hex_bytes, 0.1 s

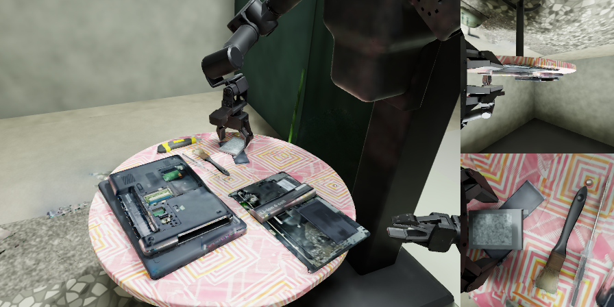R 16 618 1040, -1 100 1, -86 -1 51, 92. L 410 601 610, -98 0 19, -1 -100 0, 31. Camera 636, 0 54 84, 100 0 0

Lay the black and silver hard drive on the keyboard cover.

80C7F382C806804800218800800800800800800B7C
